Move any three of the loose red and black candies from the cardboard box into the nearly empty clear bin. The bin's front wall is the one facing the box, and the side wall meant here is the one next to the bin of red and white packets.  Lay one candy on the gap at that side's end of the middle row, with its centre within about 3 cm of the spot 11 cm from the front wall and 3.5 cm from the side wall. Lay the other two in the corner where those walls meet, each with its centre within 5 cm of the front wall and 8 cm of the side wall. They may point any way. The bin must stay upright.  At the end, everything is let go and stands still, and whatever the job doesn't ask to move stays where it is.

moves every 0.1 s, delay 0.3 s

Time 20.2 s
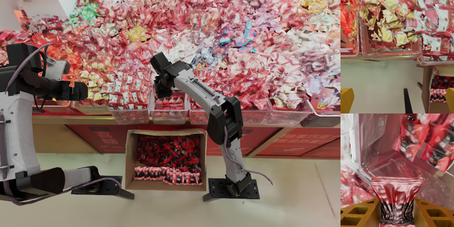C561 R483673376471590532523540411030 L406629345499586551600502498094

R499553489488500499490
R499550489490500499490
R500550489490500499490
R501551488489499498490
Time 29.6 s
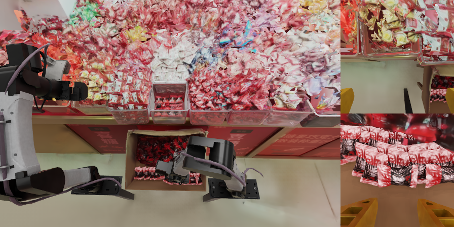C561 R507738288502600504600498493038 L406629345499586551600502498094

hold
hold
hold
R500509500494500500525
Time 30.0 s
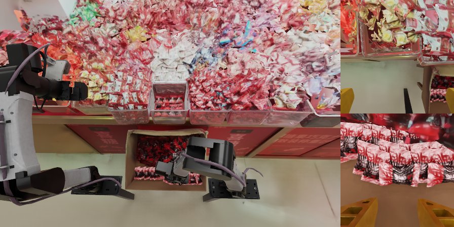C561 R507738287501600504600499496038 L406629345499586551600502498094

R500517500487500500525
R499523500482501501512
R495522501480501503500
R490513500485500504500
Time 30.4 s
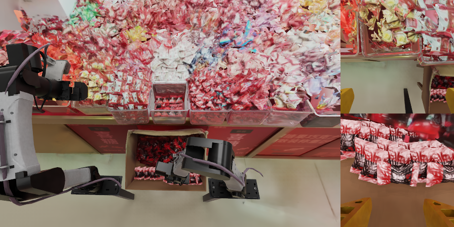C561 R508740287503600501600497497056 L406629345499586551600502498094

R489511499491499504500
R488510500496499505500
R491512502498500504500
R494510503
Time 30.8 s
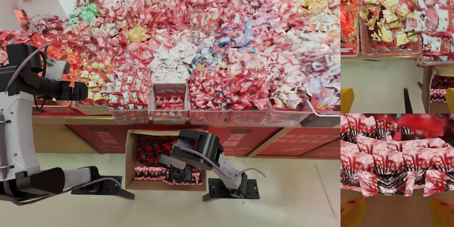C561 R510747287504599484600495496062 L406629345499586551600502498094

R494506504
R492505505500502502500
R491506505500502502500
R492508505500502502500
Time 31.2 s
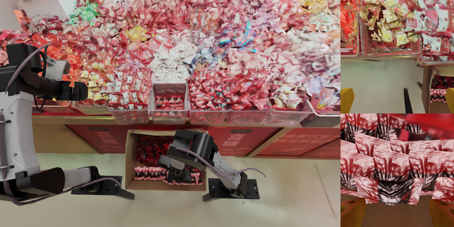C561 R510751286503598482600496498062 L406629345499586551600502498094

R493505505500502502500
R494504505500502502500
R494505505500502502500
R494504505
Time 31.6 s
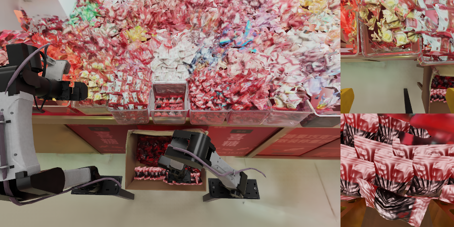C561 R509753286503598482600497498062 L406629345499586551600502498094

R495503504
R495502504
R495502505
R495502505
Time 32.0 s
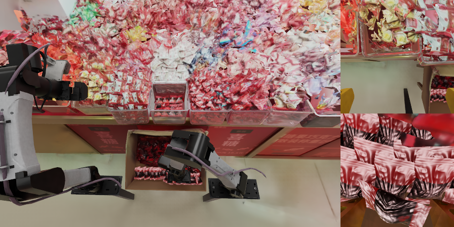C561 R509754286502598482600497498062 L406629345499586551600502498094

R495502505
R495502504
R495502504
R495502504
R495501504
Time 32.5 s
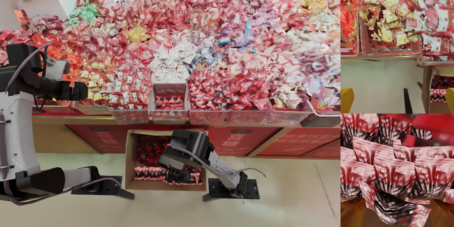C561 R509754286502598481600498497062 L406629345499586551600502498094

R495501504
R495501504
R495501504
R495499504
R495496504
R494493504
R494491504
R494488504
R493485505502501502500
R492486505502501502500
R493488505502501502500
R494490504502501502500
R494490504502501502500
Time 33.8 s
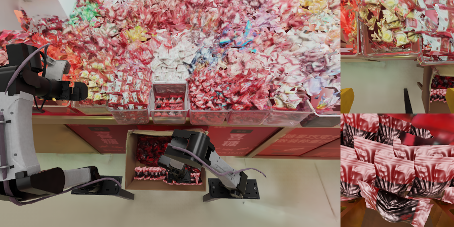C561 R509753286502598480600498497062 L406629345499586551600502498094

R494490504
R494490505502501502500
R495492504
R499496503
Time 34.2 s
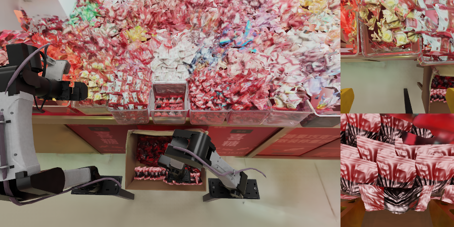C561 R508752286502598481600498497062 L406629345499586551600502498094

R502499501
R502500501
R502500500
hold
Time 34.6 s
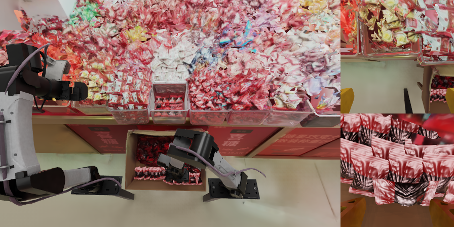C561 R506750287499598482600500497062 L406629345499586551600502498094

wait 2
R504501500
R506502501
R505505501
R503507501
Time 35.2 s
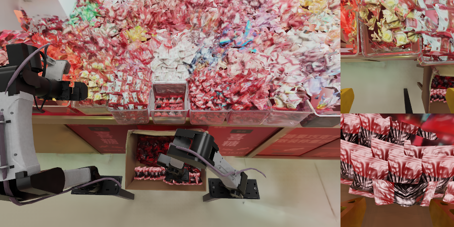C561 R507750287500598482600500497062 L406629345499586551600502498094

R502509500
R503512500
R505513499
R506514498
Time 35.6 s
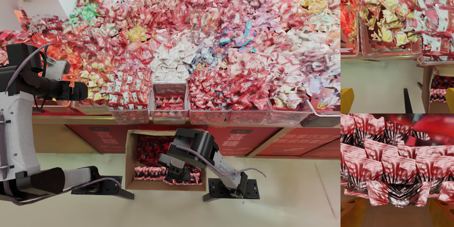C561 R507750287500598482600499496062 L406629345499586551600502498094

R505511499
R504510499
R503509499
R503509499
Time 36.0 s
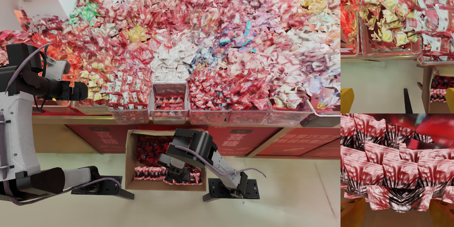C561 R508752287499598483600500496062 L406629345499586551600502498094

R503508499
R503508499
R502506500
R499503501
R498502501
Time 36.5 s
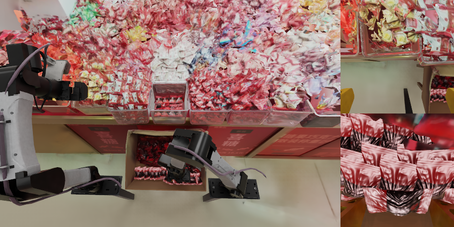C561 R508753287500598482600499496062 L406629345499586551600502498094

R498501501
R498501501
R498501501
R498501501
R498500501
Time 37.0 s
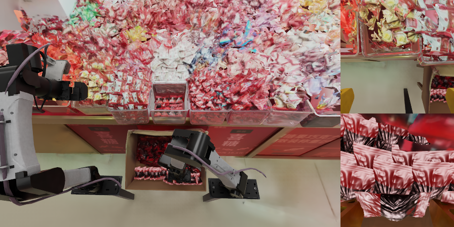C561 R509754287501598482600498496062 L406629345499586551600502498094

R498500501
R498500501
R498500501
R498500501
R498500501500500500472
R498500501500500501472
R501500501501500500484
R503500501501500499488
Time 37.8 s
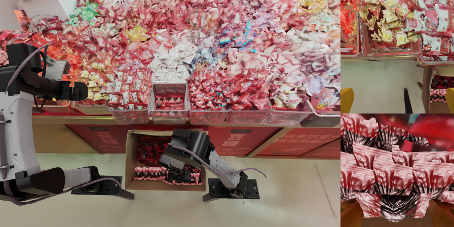C561 R509754287501598481600499496057 L406629345499586551600502498094

R503500501501500499488
R503500501501500499488
R501497501
R499494502
R497487502
R495481503
R494469503
R492460501
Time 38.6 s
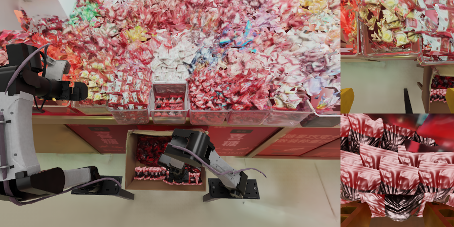C561 R508754287500598481600499496047 L406629345499586551600502498094

R490447509504500505490
R492439515507500507490
R495434521510500508490
R499434522511499507490
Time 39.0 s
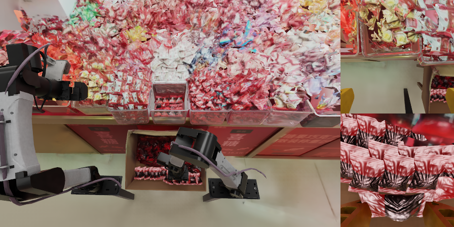C561 R507746288502599483600497496047 L406629345499586551600502498094

R501437521510499505490
R499438522510498505490
R491436526510498507490
R485433529510498509490
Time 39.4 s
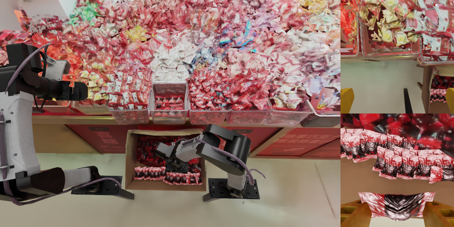C561 R504725296495600494600505495047 L406629345499586551600502498094

R485433530509497509490
R486434529508497509490
R486434529507497508490
R485434529507496508490
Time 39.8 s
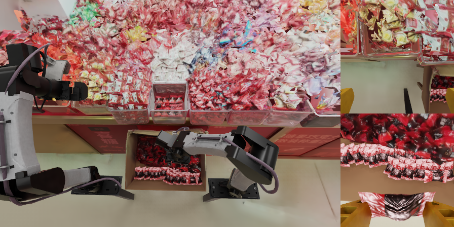C561 R503706305491599504599509496047 L406629345499586551600502498094

R485436533506496509490
R486439536506496509490
R487447542504496509490
R486456544502496507490
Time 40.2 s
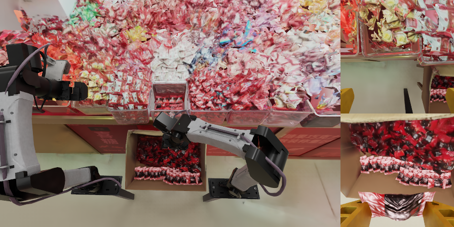C561 R499687316485598511599515497047 L406629345499586551600502498094

R488472539499495505490
R489480533497494505490
R489483529497494505490
R489486530496494506490
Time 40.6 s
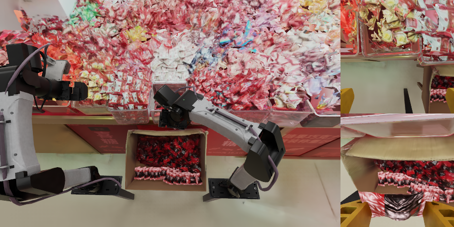C561 R496670334478596520597523498047 L406629345499586551600502498094

R489488531496495506490
R490491528496495506490
R491493516496495505490
R491493510496495505490
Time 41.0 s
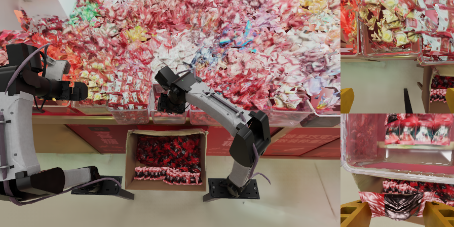C561 R494666349475595520597525499047 L406629345499586551600502498094

R491492508496495505490
R491493510496496505490
R493495507496497504490
R493495504496497504490
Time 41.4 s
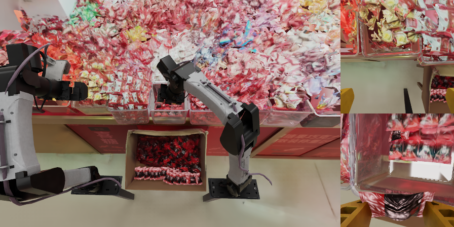C561 R493665359473594519596528500047 L406629345499586551600502498094

R493494501496497504490
R493494500497497504490
R494495499497497504490
R494495499496497504490
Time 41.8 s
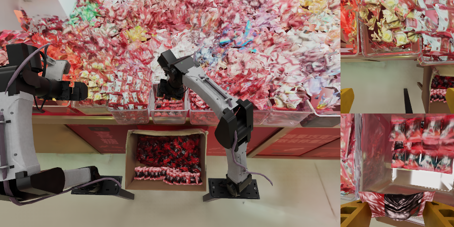C561 R492665364471594518596529500047 L406629345499586551600502498094

R495495499496497504490
R495496497496497503490
R495496493496497503490
R495496491497497503490
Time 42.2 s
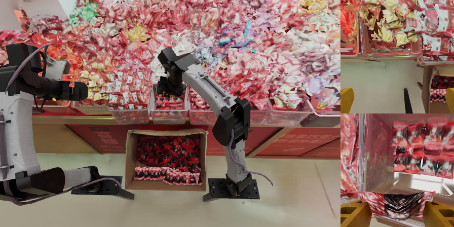C561 R492664367470594518595530501047 L406629345499586551600502498094

R495495491497498503490
R495495491497498503490
R495495491497498503490
R496495492497498503490
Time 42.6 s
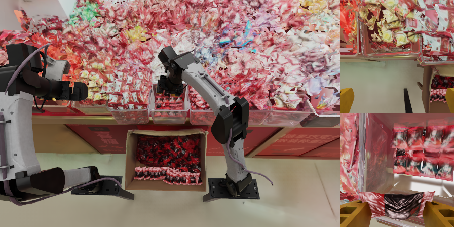C561 R492664368470594518595530501047 L406629345499586551600502498094

R496495494498498502490
R497496496
R498497498
hold
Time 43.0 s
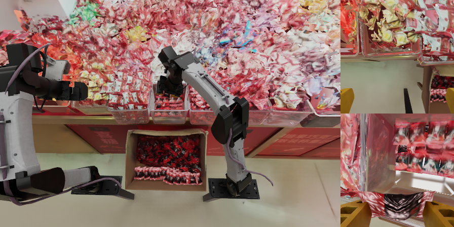C561 R491664367468594515595532501047 L406629345499586551600502498094

hold
hold
hold
R500515500495500500490
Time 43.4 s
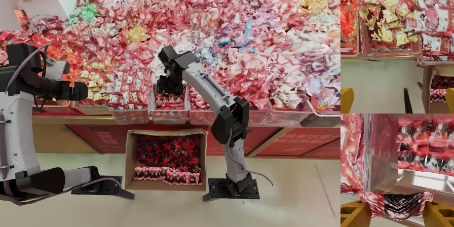C561 R491663366467593514594533502047 L406629345499586551600502498094

R500531499490500501490
R498541498486500501490
R500551497483500500490
R501556495482500500490
R501554493483500500490
R499553490484500500490
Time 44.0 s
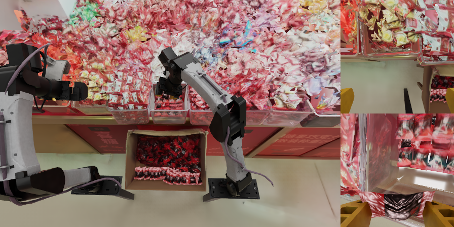C561 R490668366466594507594535500047 L406629345499586551600502498094

R497552487486500500490
R498550486487500499490
R500539487489500499490
R499534487491501499490
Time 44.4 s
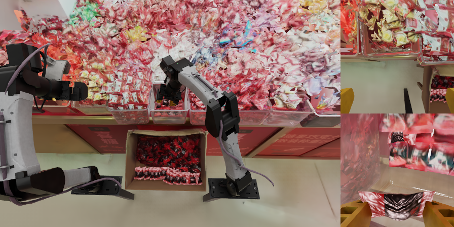C561 R489683365465593493594535495047 L406629345499586551600502498094

R499530488493501499490
R499530487493501498490
R501530488493501498490
R501528488493501498490
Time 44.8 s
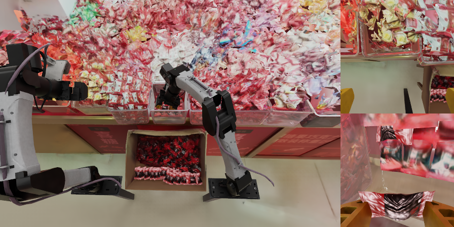C561 R488692363464592486593535493047 L406629345499586551600502498094

R501525488494501498490
R500523488494501498490
R500523488494501497490
R499524487494501497490
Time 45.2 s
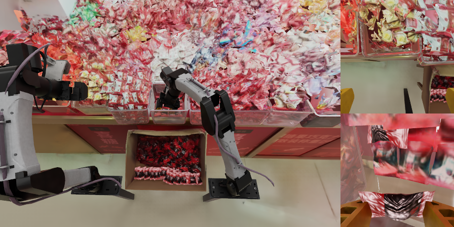C561 R488697362464592484593535492047 L406629345499586551600502498094

R499523487494501498490
R500520488494501498490
R501517489495502498490
R501516490495502498490
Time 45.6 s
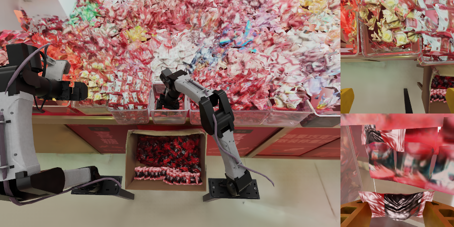C561 R488699362465592483594534492047 L406629345499586551600502498094

R501515490495502498490
R501514490496501498490
R501514490496501498490
R501511492496501498490
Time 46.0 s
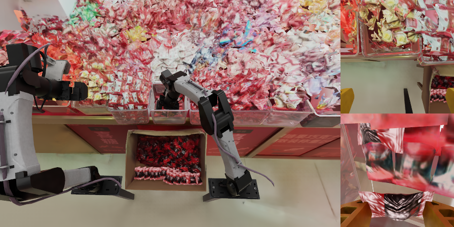C561 R487700361465592482593534491047 L406629345499586551600502498094

R500507495497501499490
R501503498
hold
hold
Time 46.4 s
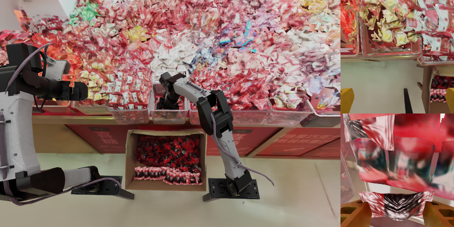C561 R487703359466592479594533490047 L406629345499586551600502498094

hold
hold
R500499500501500500514
R500499500501500500510
R500499500501500500505
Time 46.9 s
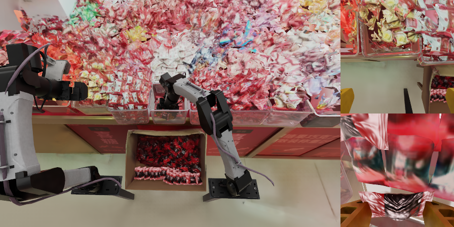C561 R487704359466591478594532489047 L406629345499586551600502498094

R503500500
R502498503
R501495505
R500489508503500499500
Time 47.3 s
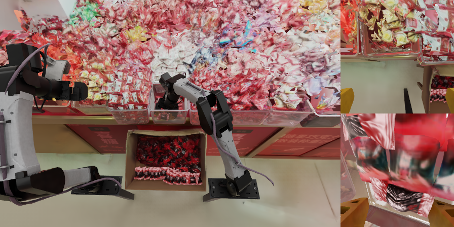C561 R487704359464591478593534489057 L406629345499586551600502498094

R499484512504500500500
R499473517507500501500
R501464519508500502500
R505446521512500502500
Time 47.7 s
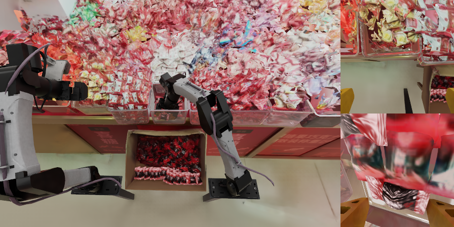C561 R488703358466591478594532488056 L406629345499586551600502498094

R506429522517499503500
R505413521523499503500
R502424520522499504500
R501421515524499503500
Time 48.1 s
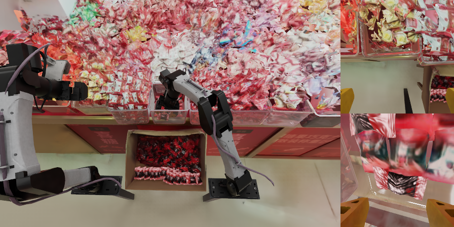C561 R489698359469593479595529489056 L406629345499586551600502498094

R505428498524499499500
R508427483526498497500
R510441468521499497500
R512462465517500498500
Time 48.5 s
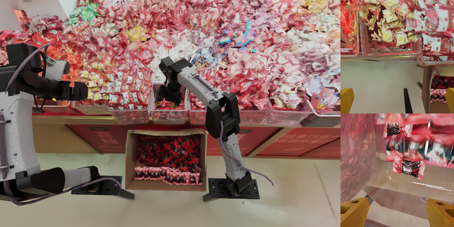C561 R490679363469595495595531494056 L406629345499586551600502498094

R516484465511502497500
R513493477507503497500
R512493478506503498500
R511493475508503499500
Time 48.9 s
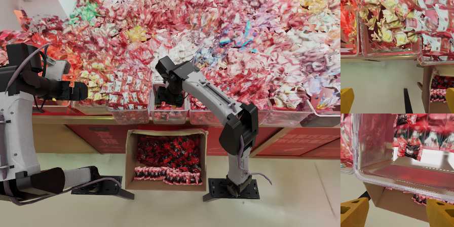C561 R492665351472595511596528504056 L406629345499586551600502498094

R513493466508502499500
R509489476507502501500
R510494479507502501500
R511501478506503500500
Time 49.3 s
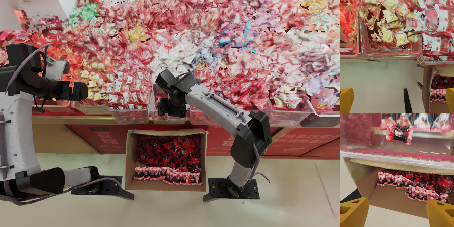C561 R496668340478597513597522504056 L406629345499586551600502498094

R514507469505502498500
R509500480505502500500
R510504484506503501500
R511510484506503501500
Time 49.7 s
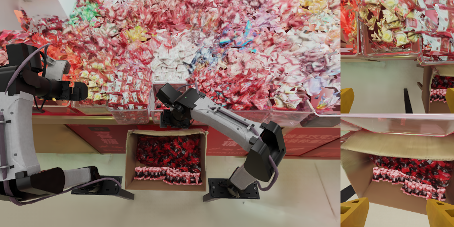C561 R499671329480597516598519505056 L406629345499586551600502498094

R515517477504502499500
R510509486504502499500
R509511489504503500500
R509516490504503501500
